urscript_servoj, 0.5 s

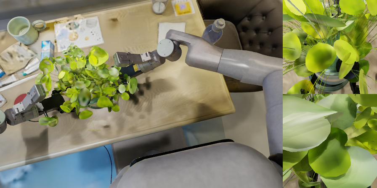R joints 57 29 -84 -83 43 10 38, 391 82 111, -3 85 -53, 100 4 0, 70. L joints -6 75 31 -90 -44 -7 -57, 369 253 112, 22 -82 -53, -97 -26 -1, 70. Camera 131 42 871, 23 -6 -97, -27 -96 0
servoj([0.9911, 0.5073, -1.4674, -1.4425, 0.7469, 0.1815, 0.6555]) # right
rq_move(0) # right
servoj([-0.1037, 1.3061, 0.5371, -1.5708, -0.7699, -0.1302, -0.9870]) # left
rq_move(0) # left

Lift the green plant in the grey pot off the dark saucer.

servoj([0.9903, 0.4607, -1.4678, -1.4322, 0.7470, 0.1849, 0.6510]) # right
servoj([-0.1328, 1.2698, 0.5417, -1.5921, -0.7544, -0.0959, -0.9888]) # left
